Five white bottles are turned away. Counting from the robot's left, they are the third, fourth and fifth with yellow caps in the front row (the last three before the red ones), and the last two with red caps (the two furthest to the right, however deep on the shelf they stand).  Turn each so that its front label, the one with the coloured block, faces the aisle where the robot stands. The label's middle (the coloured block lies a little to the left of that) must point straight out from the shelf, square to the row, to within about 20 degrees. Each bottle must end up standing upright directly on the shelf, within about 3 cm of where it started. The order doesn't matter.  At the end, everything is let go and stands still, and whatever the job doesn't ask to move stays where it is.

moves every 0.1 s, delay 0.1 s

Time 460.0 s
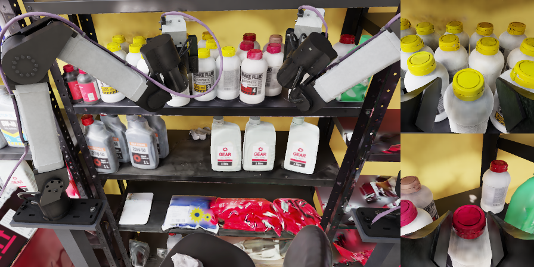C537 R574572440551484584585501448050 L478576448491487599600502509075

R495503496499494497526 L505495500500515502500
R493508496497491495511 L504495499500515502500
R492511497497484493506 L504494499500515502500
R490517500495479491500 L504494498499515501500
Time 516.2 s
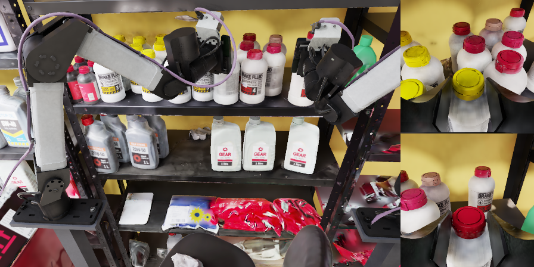C537 R574573441519473594598499479048 L518575447551488585586503449046

R498472497509497505490 L491442494507471484490
R498472496509497505490 L493457496505470486490
R499472496509497505490 L495474496503470489490
R499473497509498506490 L496484495503470491490
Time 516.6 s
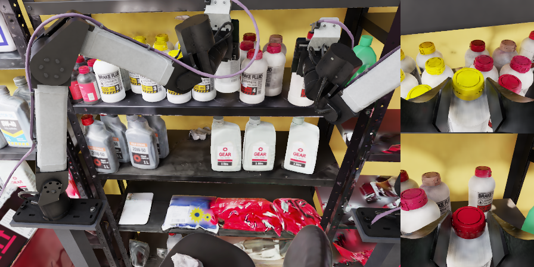C537 R574572441519473594598499480048 L517565446525484595597502475046

R499487499504499502490 L497484494503473491490
R499506501498500498490 L498480493504475491490
R500513501496500497490 L500478493505480489490
R501513501496500497490 L503480493506485489490
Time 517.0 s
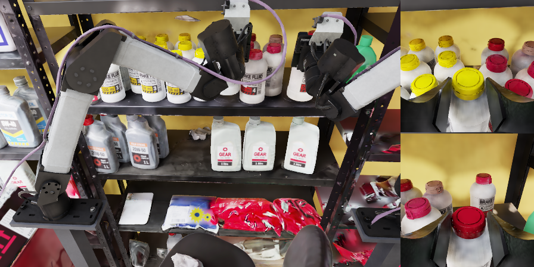C537 R574569441519471594598501480048 L518566446498483599600504503046

R501512500497500498490 L506499494504491492490
R501510500498500498490 L510516494502496497490
R501509500 L511516494
R501509500 L513517494501502501490
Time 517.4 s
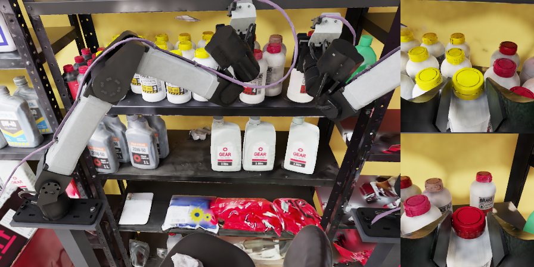C537 R574570441519472594598500480048 L517571447485485598599503515046

R501509500 L513514494501503502490
R501509500 L513507493502504501490
R501509500 L511501493503506500520
R501508500 L509495493504507500520
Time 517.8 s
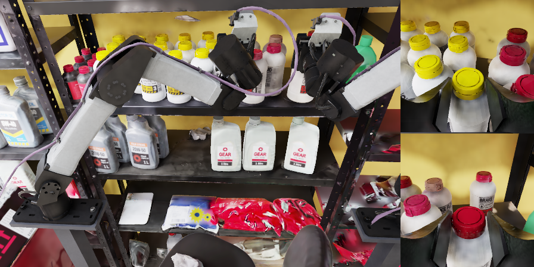C537 R574570441519472594598499480048 L516575447482487598598505518049

R501506500 L511496492505511500520
R501504501 L510501491503513501505
R500503501 L512504491503519501507
R500502501 L516506493502525502505
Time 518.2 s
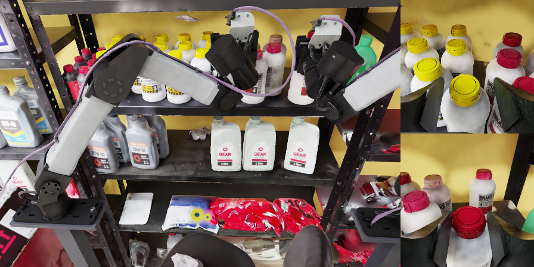C537 R574571441518473594598498481048 L516573446489484598599500511071

L517508495501529503500
L517510496500531504500
L515512497499531505500
L514515498499531505500
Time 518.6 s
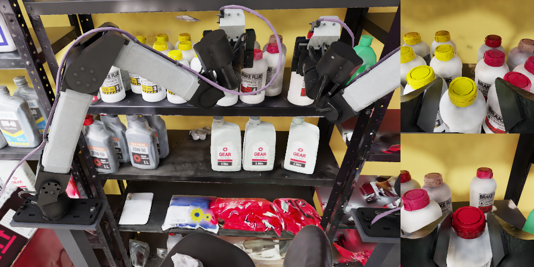C537 R574572441518473595598498481048 L517570445513481597599499487073

L516517495499532505500
L517519492498532505500
L516519489498532505500
L515518487498532505500
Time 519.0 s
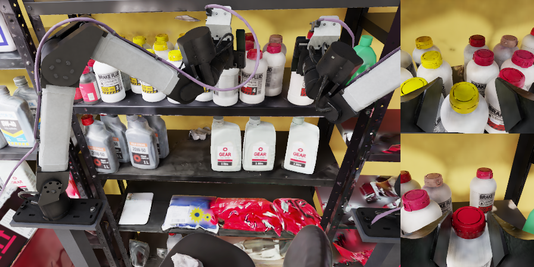C537 R574572441518473595598498481048 L518571446538481591592501462073

L513517486498532504494
L513517485498532504494
L510518487498529504488
L507519488497525504492
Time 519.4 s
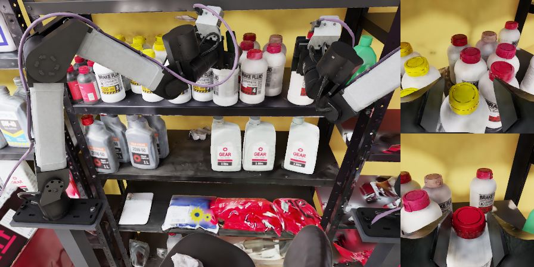C537 R574572441518472594598498481048 L519571446560481578580502439065

L504519490497518503495
L502518491497511503500
L501517492497507503500
L501515493497505503500
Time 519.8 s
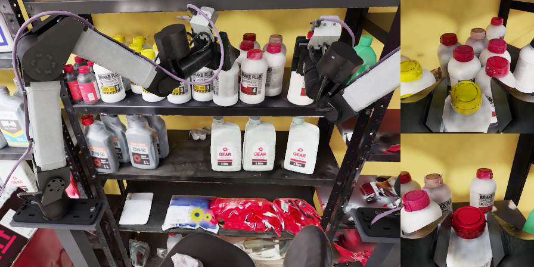C537 R574572441518472594598498481048 L519572446569482571572502431060

L500515494497503502500
L499514494497502502500
L499514494497502502500
L500514494497502502500
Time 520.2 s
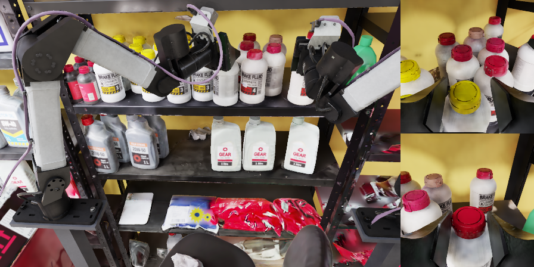C537 R574572441518472594598498481048 L519572446569483570571502430060

L500514494497502502500
L500512495498502502500
L500507496
L501503497
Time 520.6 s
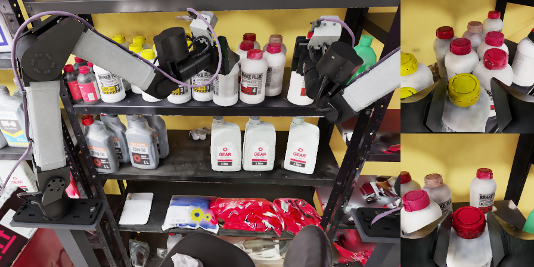C537 R574572441518472594598498481048 L519576445570486569570502429060

L501500498
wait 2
R502499504
R505497509502500500490
R510497516503501500490
R515496522504503501490
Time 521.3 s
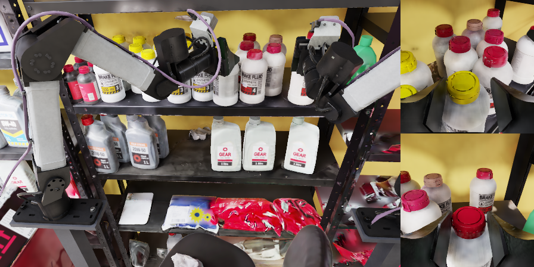C537 R575573443518472594598497481048 L519576445571486569570502429060

R518494524504506501490
R519495525503508500490
R513494519502506500490
R513496517501507499490
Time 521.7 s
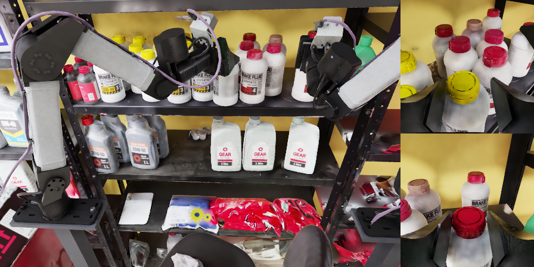C537 R580573449524469592597500475048 L519576445571486569570502429060

R513497515500508499490
R515497516500509499490
R514497512500508499490
R515498510499508499490
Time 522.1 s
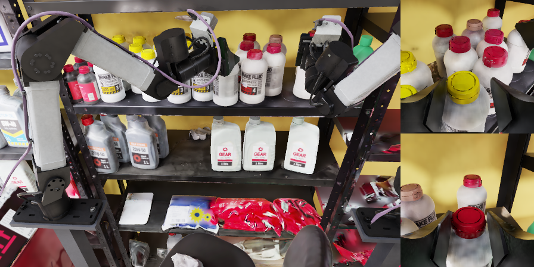C537 R582573452526468591596499472048 L519576445571486569570502429060

R515498510499508499490
R516498510499509500490
R516499511499510500490
R514499508498509500490
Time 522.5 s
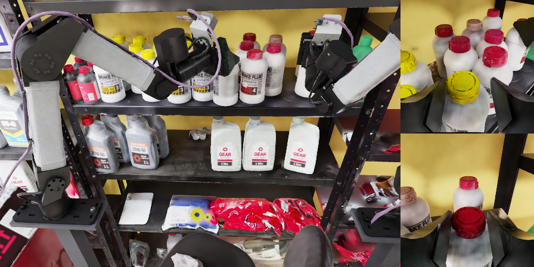C537 R584573454529468590595499469048 L519576445571486569570502429060

R510499506498508500490
R506499504499508500490
R506499504498507499490
R506499503499507500490
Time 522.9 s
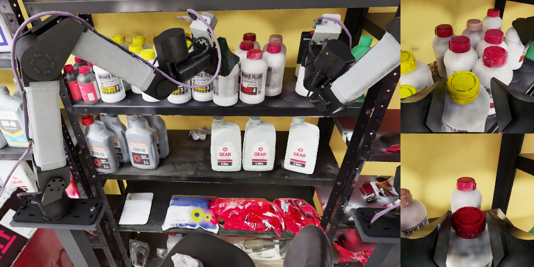C537 R585573455531468589594499467048 L519576445571486569570502429060

R506499502499506500490
R505499502499506500490
R506499502499506500490
R506499502499505500490
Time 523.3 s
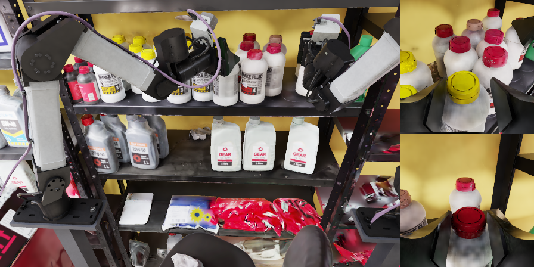C537 R585573455533468589594499465048 L519576445571486569570502429060

R505499501499504500490
R503499500499503500490
hold
hold
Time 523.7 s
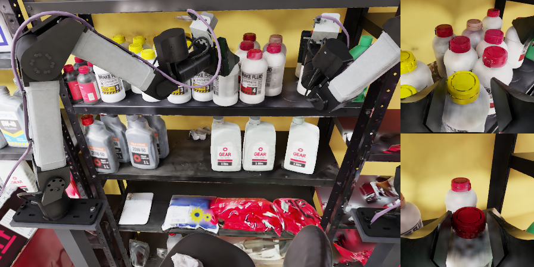C537 R586573455537469588592499461048 L519576445571486569570502429060

hold
R498499501
R498499501
R498499501
R498499501
R498499501
R498499501
R499500502
R501499502500500499490
